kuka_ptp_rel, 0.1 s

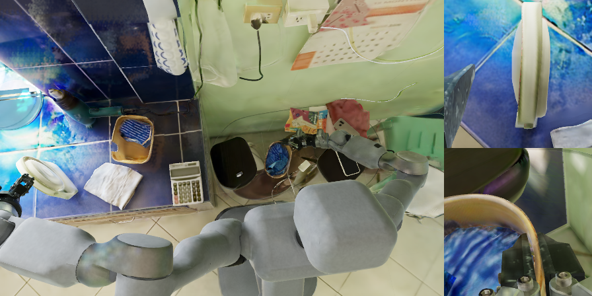R joints -21 39 -60 67 54 21 -36, 424 -125 139, 21 83 -51, 94 -32 -13, 8. L joints 58 64 42 -80 -143 24 36, 238 820 736, 51 42 -75, 64 -77 0, 75. Camera 63 222 1569, 25 -3 -97, -12 -99 0

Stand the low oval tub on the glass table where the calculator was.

R: PTP_REL {A1 -1.34, A2 2.23, A3 0.32, A4 -4.18, A5 -0.02, A6 2.22, A7 -1.00}
R: GRIP(0.0)
L: GRIP(74.6)
